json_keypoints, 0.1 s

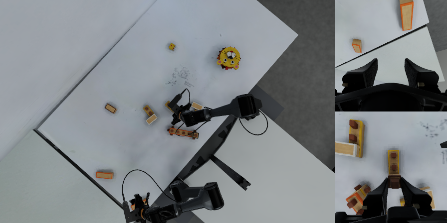R 277 -21 41, 23 0 -97, 1 -100 0, 31. L 133 484 169, 33 46 -82, -82 57 -1, 55. Camera 284 52 1340, 3 -3 -100, -75 -66 0
{"right": {"points": [249.6, -21.3, 158.2, 276.7, 4.3, 41.4, 277.0, -46.3, 41.3]}, "left": {"points": [93.7, 428.6, 267.5, 101.9, 505.5, 168.3, 163.8, 462.8, 168.8]}}

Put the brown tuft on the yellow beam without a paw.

{"right": {"points": [251.5, -21.7, 159.4, 279.6, -11.1, 42.8, 279.6, -31.1, 42.7]}, "left": {"points": [93.8, 428.4, 267.5, 101.6, 505.6, 168.4, 164.5, 462.2, 169.0]}}
